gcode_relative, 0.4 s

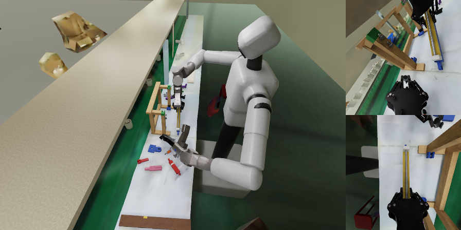R 384 -48 95, -8 13 -99, 99 7 -8, 22. L 451 177 67, 66 -69 -30, -67 -35 -66, 14. Camera 303 798 906, 10 -70 -71, -99 -15 0

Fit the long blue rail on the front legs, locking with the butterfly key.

T1 G91 G1 X47.4 Y-28.7 Z42.1 A-8.1 B-3.0 C-1.2 S0.0
T2 G91 G1 X2.0 Y1.7 Z-2.1 A0.0 B0.7 C0.2 S0.0
